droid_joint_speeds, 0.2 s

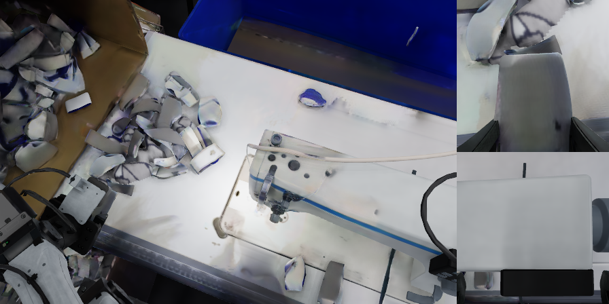R joints -13 77 98 -85 -6 -12, 273 -275 309, 47 0 -89, 1 -100 0, 98. L joints 65 52 27 -44 30 70, 154 361 73, 58 7 -81, -13 -98 -17, 50. Camera 46 27 812, 40 15 -90, 36 -93 0

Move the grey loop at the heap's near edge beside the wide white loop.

[0.00, 0.00, 0.00, 0.00, 0.00, 0.00, 0.00, -0.98, -0.64, -0.16, 0.03, -0.32, -1.09, 0.53]
